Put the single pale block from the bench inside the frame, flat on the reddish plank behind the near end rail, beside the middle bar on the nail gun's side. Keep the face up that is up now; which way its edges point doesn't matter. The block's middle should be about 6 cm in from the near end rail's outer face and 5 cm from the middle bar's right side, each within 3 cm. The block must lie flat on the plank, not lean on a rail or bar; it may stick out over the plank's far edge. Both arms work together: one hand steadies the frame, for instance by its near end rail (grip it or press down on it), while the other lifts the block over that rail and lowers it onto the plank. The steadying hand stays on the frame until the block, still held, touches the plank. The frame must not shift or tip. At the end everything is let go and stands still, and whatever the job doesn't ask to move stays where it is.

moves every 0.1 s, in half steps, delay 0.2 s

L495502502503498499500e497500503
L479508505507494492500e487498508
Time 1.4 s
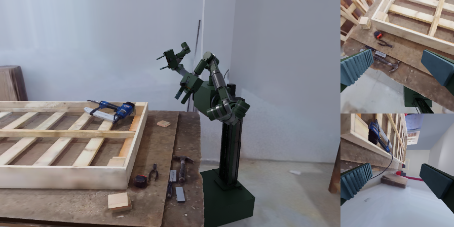C520 R471590812411533467468406490086e507611898 L509606596446582480466500594086e565604554

L459518513514488486500e472496518
L439528520519482482500e459496525
L422538527525476477500e448498532
L411550529529470474500e438500541
L402562528527464472500e434502548
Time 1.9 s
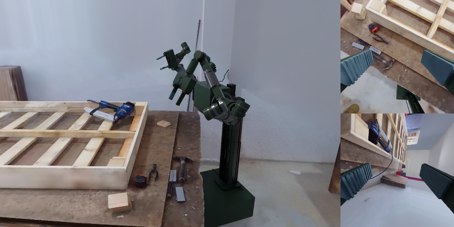C520 R471590812411533468468406490086e507611898 L499610599456589487455491589086e559603558

L396572528525458471500e429504555
L395582526521452471500e427508561
L397590520518448473500e427512565
L401594515513446475500e431514566
L412592508508448479500e438516565
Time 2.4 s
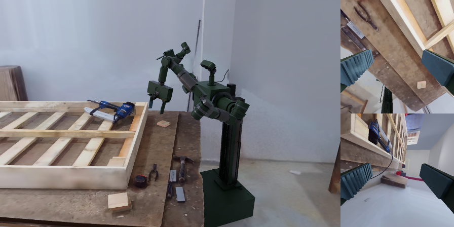C520 R471590812411533468468406490086e507611898 L472627607482598499422486561086e542604571

L422588504504450484500e444520565
L435580498502454488500e451522559
L445570493500458489500e459520555
L460556492496466492500e468516546
L472542494498476495500e477512534
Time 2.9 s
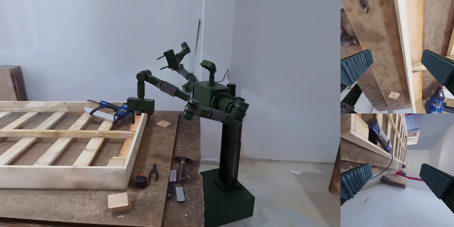C520 R471590812411533468468406490086e507611898 L450649608496600502402496518086e527608587

L485524495497488497500e486508521
L495510496e494504511
hold
L503502497
L503500497
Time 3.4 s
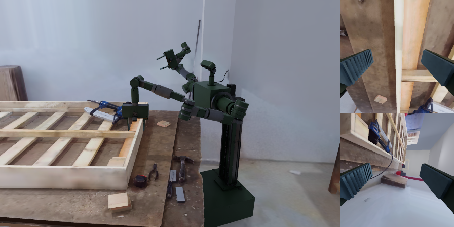C520 R471590812411533467468406490086e506611898 L445656607499600501400499503086e522611594

L501500496
hold
L503502497
L503502497
L501502496
hold
L503502497
L503502497
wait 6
R495508483504496495500e493492495
R486534440516482480500e477470481
R476570385530464464500e453446459
R477612341539450446500e427430433
R488650317538444431500e403428405
R506680308535444421500e382440380
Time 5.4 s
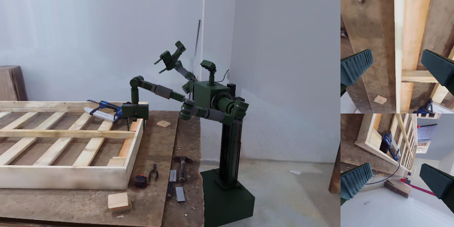C520 R467600794427554459455416470086e499604891 L445657607499600501400499502086e522611594

R524702317531448415500e372460360
R538712331524456415500e373488347
R546710355518470421500e380518344
R552700381514482433500e398538352
R552676410512488449500e419548371
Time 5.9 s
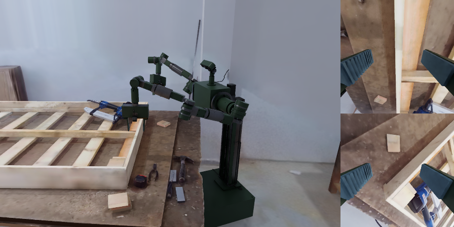C520 R471643751497591459438466429086e472593862 L445657607499600501400499502086e522611594

R543636439511494464500e443546398
R528584465508498479500e469530440
R511534487503498492500e489512477
R503506497
hold
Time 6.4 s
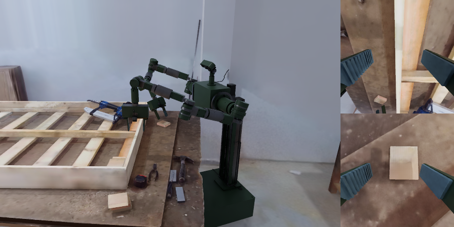C520 R482683729539587470439501421086e454603833 L445657607499600501400499502086e522611594

hold
hold
R494504498501502503500 L498510495502498501465
R488508498502502505500 L495520490502498501465
R487508495504500506500 L496526488500500500481
R487508495504500506500 L496524488
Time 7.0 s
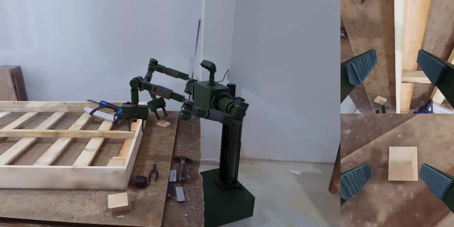C520 R481684729539587470439501421086e454603831 L444658607499600501400499502061e522611593

R487508495502500505500 L496520488
R489508496503502503500 L496518488500498500500
R491506497503502503500 L497516490
R494506498 L498514493
R499508497 L499512497500500500477
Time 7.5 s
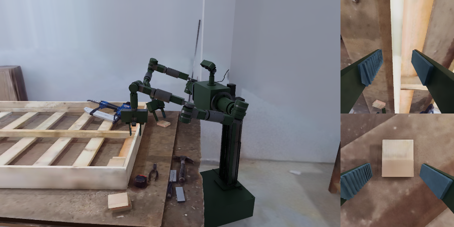C520 R478686728535590473438500422086e453601828 L443663604499600501400499502051e522615592

R503512497 L500510500501500498477
R503512497 L500510500501500498491
R503510497 L500508500
R503510497 L500508500
R503510497 L500508500
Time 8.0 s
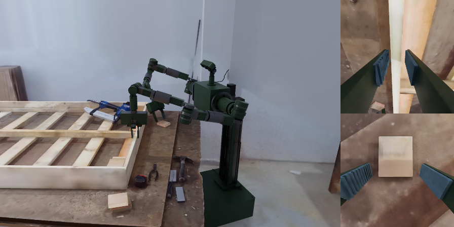C520 R478688727534590473438500422086e453601827 L443666602500600501400500501028e522616591

R503508497 L500506500
R503508499 L500504500
R503508499 L500506500
R503506499 L500506500
R503504499 L500504500
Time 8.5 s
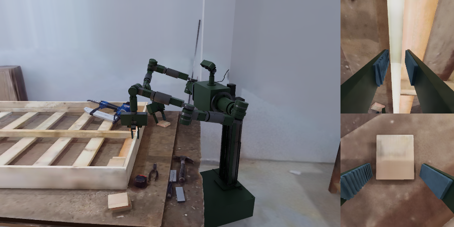C520 R478690726534590473437500422086e453602826 L443668603500600501400500502028e522617591

R503504499 L500504500
R503504499
R501504498 L500500500500498500471
R500504500 L498500499500498500471
R502504501 L501500498500500500481
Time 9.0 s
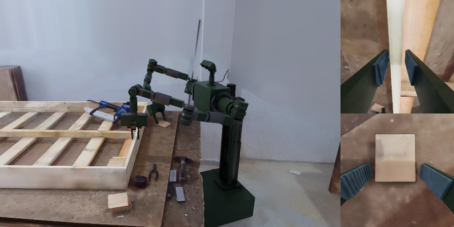C520 R479691726534590473437500422086e452603825 L443669603500600501400500502028e522618590

R503504499 L502500501500500500481
R501504498 L502500501500498500481
R501504498
R503506499
R503506499
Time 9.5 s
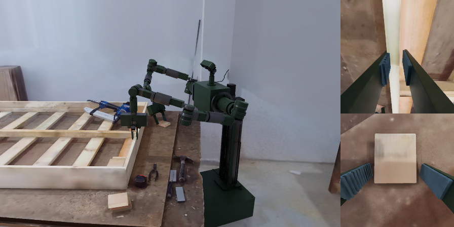C520 R479692726534590473438500422086e452603825 L442669603499600501400499502019e522618590

R501504498
hold
hold
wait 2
R502500501502500501460
R500500500502500501460
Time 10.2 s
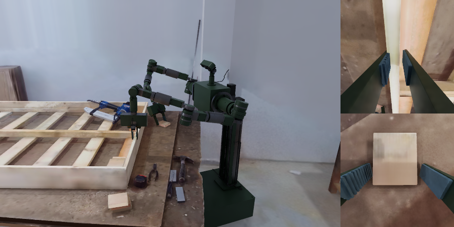C520 R480693725534590473438500422086e452604824 L442669603499600501400499502019e522618590

R500500500500500500460
R500500500500500500460
R500500500499500502460
R500500500499500502460
R500492500
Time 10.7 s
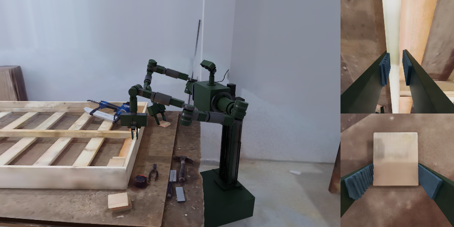C520 R480693725534590473438501422070e452603824 L442669603499600501400499502019e522618590

R500484500502498501490
R502464490502514501490
R503448480502532501490
R498434459499536502490
R495426443499536502490
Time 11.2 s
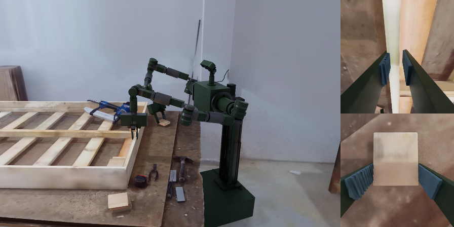C520 R480688724531591472431501427070e454599823 L442669603499600501400499502019e522618590

R490422433499536502490
R483424430499536502490
R479424429500526500490
R476422425500514500490
R472426424
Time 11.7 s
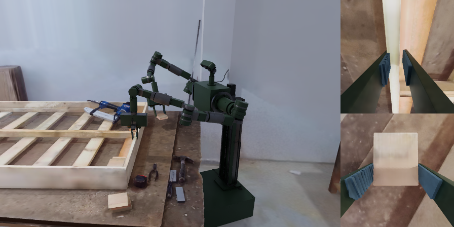C520 R477669708519591464411501455070e461584815 L442669603499600501400499502019e522618590

R470430423
R484462456
R498492489
hold
hold
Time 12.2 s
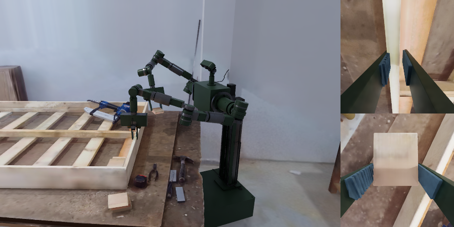C520 R471654692518591462409501459070e464580802 L442669603499600501400498502019e522618590

hold
R495498496497500501490e498502499
R480492484497498503490e495508490
R460486469498498506490e492516474
R442482454497498508490e490524458
R430482447495496507490e488532451
R421482448495496507490e488538445
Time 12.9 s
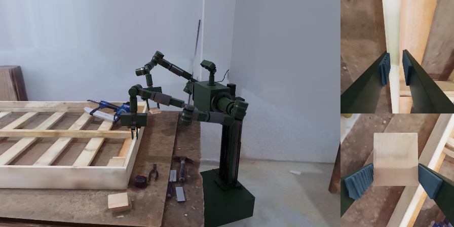C520 R465652688515591461409497458070e463583798 L442669603499600501400498502019e522618590

R418488451498498506490e490542441
R415494454e490548435
R417504464e494552436
R428516476501502498490e495550443
R435526485502504494490e498550446
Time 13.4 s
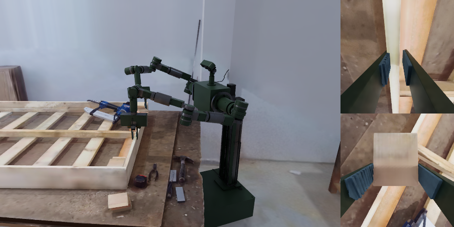C520 R442648675511591459411491456070e460593783 L442669603499600501400498502019e522618590

R445534493503504491490e502548448
R458538499503504491490e504544455
R471536502503502491490e504536465
R482528504503502492490e504526472
R492518504e503516486
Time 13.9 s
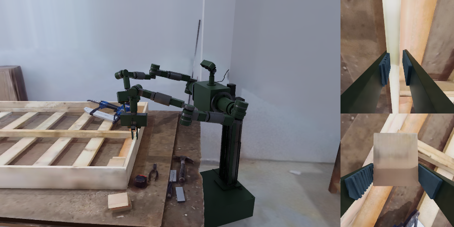C520 R427655673515591461409497458070e460605770 L442669603499600501400498502019e522618590

R497508501e499506496
hold
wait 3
R501512498
R502522494
R503528492501500498490
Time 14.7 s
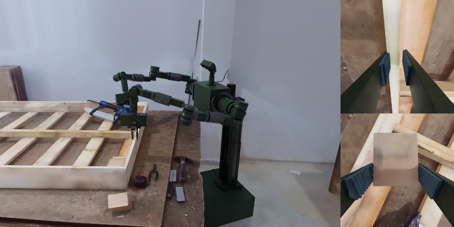C520 R425658673517591462409500459070e460608767 L442669603499600501400498502019e522618590

R500528494
R500528494
R501528492
R503528492
R502524494
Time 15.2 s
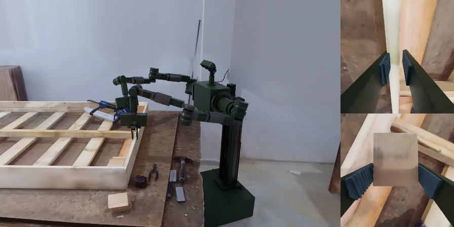C520 R425665671518590461409501459070e459612766 L442669603499600501400498502019e522618590

R499522496
R500526494
R502526494
R502524494
R500522494
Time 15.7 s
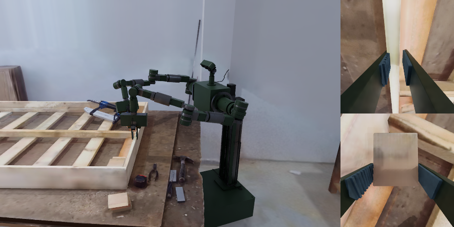C520 R426672670518590461409501459070e459615766 L442669603499600501400498502019e522618590

R500520494
R501518496
R501516496
R501514496
R501512498
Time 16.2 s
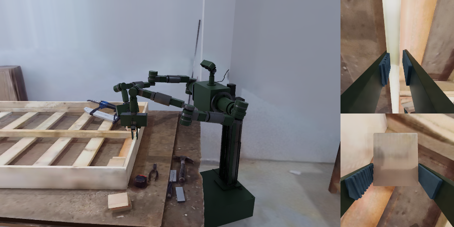C520 R426677668518591462409501459070e458618765 L442669603499600501400498502019e522618590

R499510497
R499510497
R503508499
R501508498
R501508498
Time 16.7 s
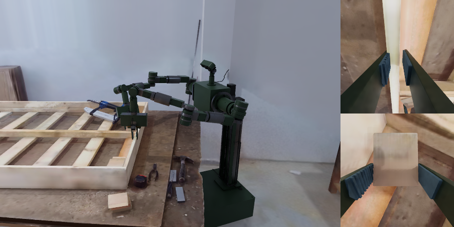C520 R426680668518590462409501459070e458620765 L442669603499600501400498502019e522618590

R500508500
R500506500
R500506500
R500506500
R500506500
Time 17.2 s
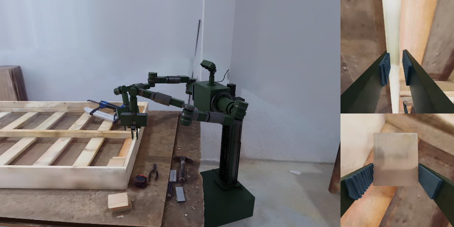C520 R427682667518590461409501459070e458621765 L442669603499600501400498502019e522618590

R500508500
R500508500
R501506498
R501506498
R500506500
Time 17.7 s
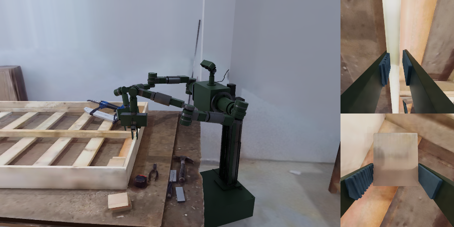C520 R427683667518590461409501458070e458622765 L442669603499600501400498502019e522618590

R500504500
hold
hold
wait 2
R500500500501500498514 L503500499500498500520
R500500500501500498513 L503500499500498500520
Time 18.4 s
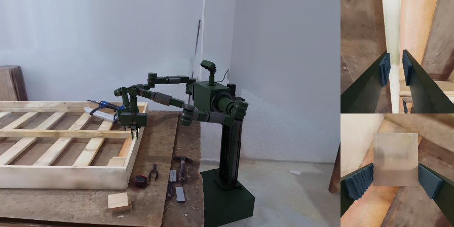C520 R427684667518590461409501459070e458622765 L442669603499600501400498502019e522618590

R500502500500500500511 L503500499500500500515
hold
hold
hold
R500470500 L500472500
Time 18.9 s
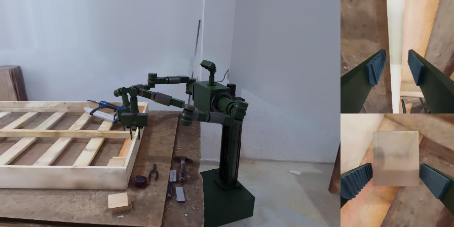C520 R427684667519590461409501459082e458622764 L443669602499600501400499501038e523617590

R500442500 L498444499
R497414508 L508414501
R496398516 L520398503
R499396525 L532394501
R505396534 L542394501
R501438522 L526440499
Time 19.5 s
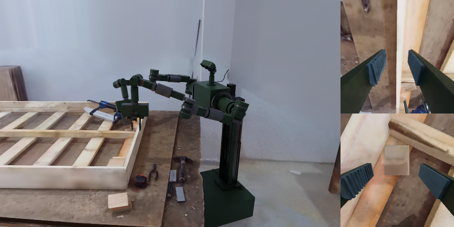C520 R426666670519591462409501459082e461613763 L446650602499600501400499501038e523608594

R499480504 L506482500
R500500500
hold
hold
hold
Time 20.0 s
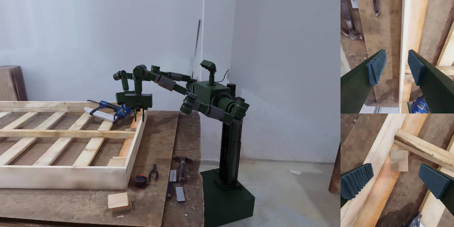C520 R427655673519590461409501459082e461607766 L451639602499600501400499501038e526602594

hold
hold
hold
hold
hold
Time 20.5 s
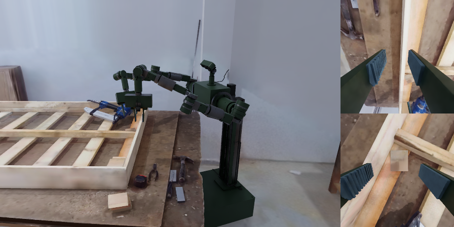C520 R427655673519590461409501459082e461607766 L451639602499600501400499501038e526602594

hold
hold
hold
hold
hold
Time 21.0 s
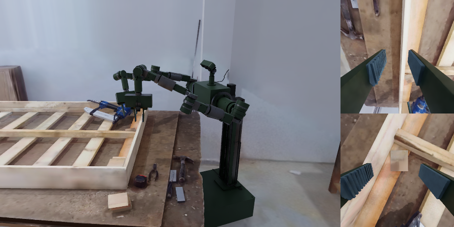C520 R427655673519590461409501459082e461607766 L451639602499600501400499501038e526602594

done
